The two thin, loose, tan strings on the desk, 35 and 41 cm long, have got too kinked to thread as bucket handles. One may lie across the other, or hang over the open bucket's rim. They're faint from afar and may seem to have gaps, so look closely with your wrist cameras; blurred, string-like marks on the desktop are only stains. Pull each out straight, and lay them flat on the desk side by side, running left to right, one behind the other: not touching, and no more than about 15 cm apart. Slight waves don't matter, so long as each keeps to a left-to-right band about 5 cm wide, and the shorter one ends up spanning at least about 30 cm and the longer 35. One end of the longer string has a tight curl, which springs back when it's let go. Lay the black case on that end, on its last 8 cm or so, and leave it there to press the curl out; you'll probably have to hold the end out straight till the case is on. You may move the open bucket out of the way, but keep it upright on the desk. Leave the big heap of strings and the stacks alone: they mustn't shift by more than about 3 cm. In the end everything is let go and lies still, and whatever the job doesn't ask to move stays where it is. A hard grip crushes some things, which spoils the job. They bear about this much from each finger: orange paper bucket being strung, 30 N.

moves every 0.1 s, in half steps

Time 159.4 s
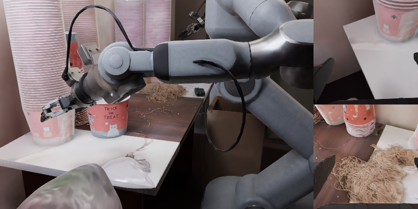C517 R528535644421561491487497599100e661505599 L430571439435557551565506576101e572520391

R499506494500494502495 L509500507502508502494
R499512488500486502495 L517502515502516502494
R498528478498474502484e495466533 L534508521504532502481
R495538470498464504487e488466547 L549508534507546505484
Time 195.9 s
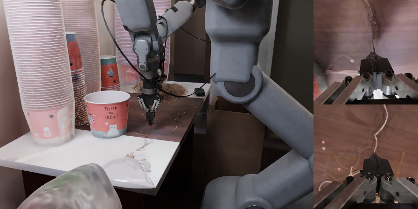C517 R505602591499600503400499500000e556479650 L492604508502599510594501467000e473447460

R596508514500534498500 L501502494508498495500
R592508524502530498500 L502504498508500495500
R571512528504522498500 L497508494
R558516521502516496500e520480502 L498512496504500498500
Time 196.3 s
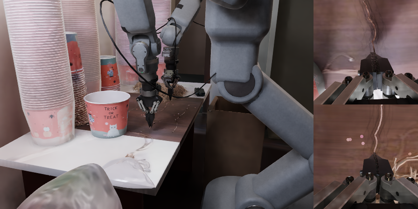C517 R520604595500600503402499520000e559466650 L492606507504599513594501466000e473448457

R531516515500508498500 L500514496
R519516510 L500514496
R509512507e477478488 L500510498
R507510505e462470483 L500506500
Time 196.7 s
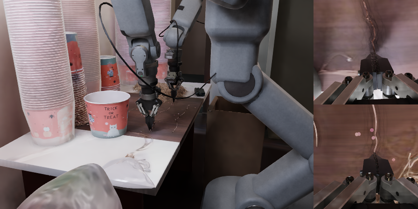C517 R523606596500600502403500523000e559464649 L492608506504599513594501466000e472450457

R503504508
R502504504
R500502502
hold
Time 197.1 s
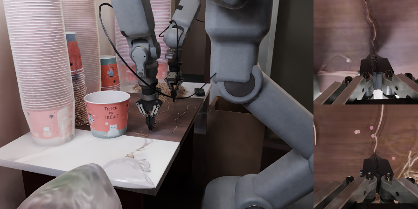C517 R523607596500600503403500522000e557462648 L492608506504599514594501466000e472450457

hold
hold
hold
hold
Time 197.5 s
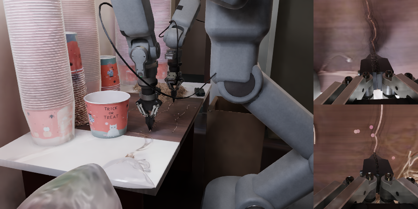C517 R523607596500600503403500522000e556462648 L492608506505599514594501467000e472450458

hold
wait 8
R500500502
R500500504500500500514e475476486
R501500506500500500506e468468479
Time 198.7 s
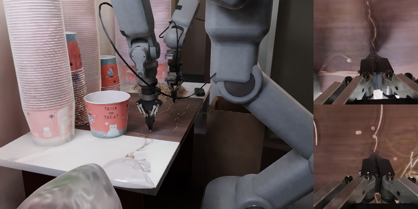C517 R524607596501600502403500523004e554460647 L492608506505599514594500467000e472450458

R499500510502500502506
R501500508
R502494504500500500509e476470480
R502490502500500500508e470460475
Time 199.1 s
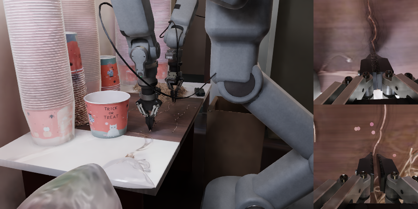C517 R524606597500600503403500523011e552455644 L492608506505599514594500467000e472450458

R507478513498494500511
R518470517492492503507
R533462531480486506513
R550456540470478507511e613446510
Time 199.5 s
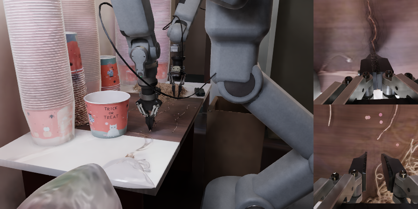C517 R527601600498600494401499515021e559448644 L492608506505599514594500467000e472450458

R564458567466478505523e625456507
R572464586464478505518
R571476604472488504529
R570486614480496502521
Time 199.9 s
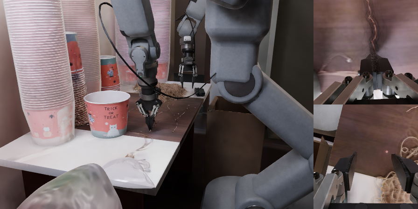C517 R543593616498594466400497498054e581441645 L492608506505599514594500467000e472450458

R570496614484500501527
R570504616486504501518
R563510601486506499518e554548519
R554514592488506499510e556558521
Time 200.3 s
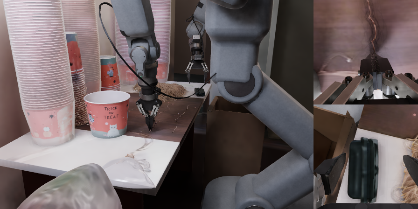C517 R557593635498589454400497499080e590447647 L492608506505599514594500467000e472450458

R532512563492506503508
R520508548496504502500
R504504520e575554503
R487502507
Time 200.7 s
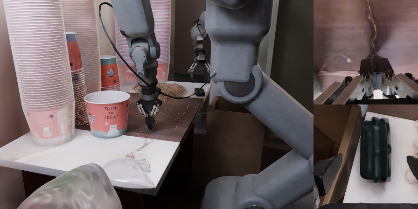C517 R562594642496587451400496501085e603458649 L492608506505599514594500467000e472450458

R492498503
hold
hold
hold
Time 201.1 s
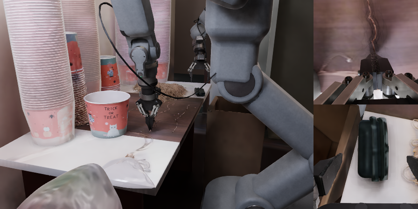C517 R561594643496587452400496501085e604458649 L492608506505599514594500467000e472450458

hold
hold
hold
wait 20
R500508498
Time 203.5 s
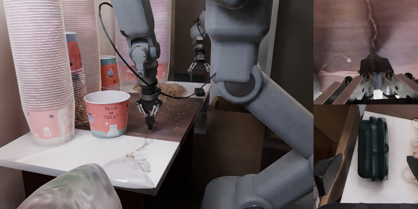C517 R561595642496587452400496501085e604459649 L492608506505599514594500467000e472450458

R500516496
R497528494500502500500
R496536496
R497538494500504500500
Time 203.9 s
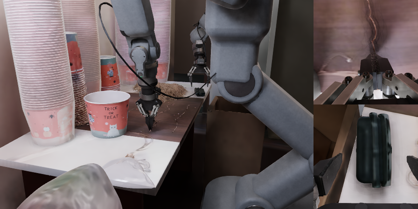C517 R561600641496587452400496502085e605463650 L492608506505599514594500467000e472450458

R498538498
R500528502e510534503
R500516502
R498506504
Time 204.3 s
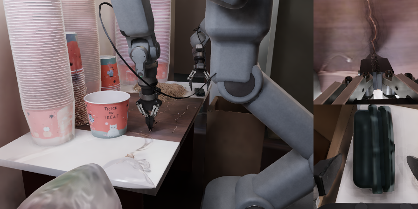C517 R560605640495587452400496503085e607469650 L492608506505599514594500467000e472450458

R500502504
hold
hold
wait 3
R502500500500500500470
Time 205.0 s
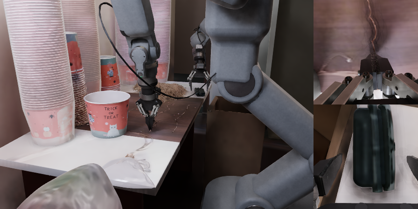C517 R561605641495587452400496503085e607469650 L492608506505599514594500467000e472450458

R500500500500500500470
R500500500500500500460
R500500500500500500476
R500500500500500500485
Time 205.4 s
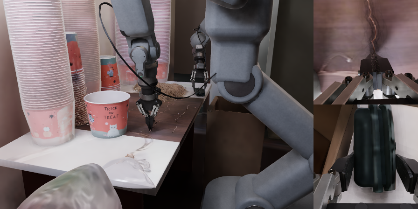C517 R561606641495587452400496503054e607469650 L492608506505599514594500467000e472450458

R500500500500500500485
R500494500500500500485
R500488500
R500476500
R500468496
R500466496
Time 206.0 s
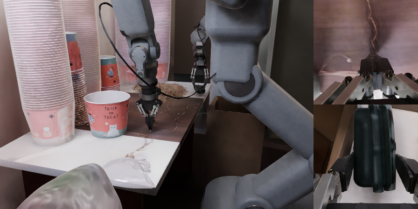C517 R561601641495588452400496503054e606465650 L492608506505599514594500467000e472450458

R500468496
R500480496e508490495
R500492496e510502497
R498500496
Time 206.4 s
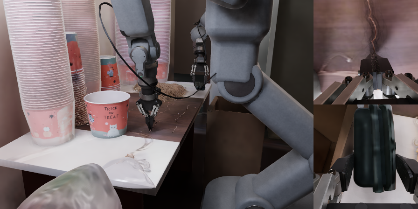C517 R561597641495588452400496503054e607462649 L492608506505599514594500467000e472450458

R500500496
hold
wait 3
R493498487
R486498473
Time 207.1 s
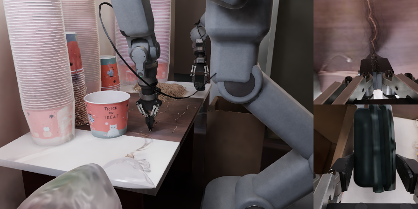C517 R560598639496588452400497503054e607462649 L492608506505599514594500467000e472450458

R469494446498504500490
R456488430
R443484405498504502490
R434484389500506502490
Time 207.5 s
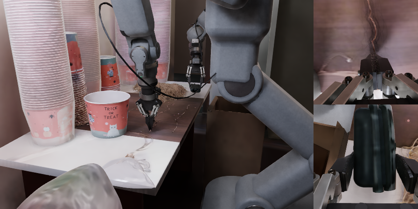C517 R551596625494588453400497508054e607461649 L492608506505599514594500467000e472450458

R433486379498506502490
R433486377498506502490
R437490377496506502490
R435492377496504504490
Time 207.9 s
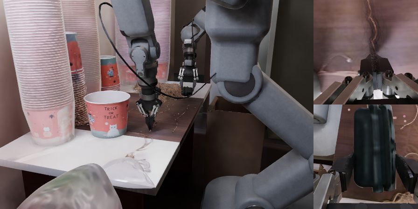C517 R539595602491588453401497514054e608468650 L492608506505599514594500467000e472450458

R435494379498504502490
R435494379498506502490
R435492377496506504490
R437492379496506504490
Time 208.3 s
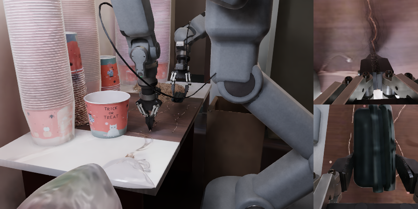C517 R527596578489588454402497519054e607490650 L492608506505599514594500467000e472450458

R435492381498506502490e485668471
R438492385498504502490e472670458
R440492389496504504490
R447496396498504502490
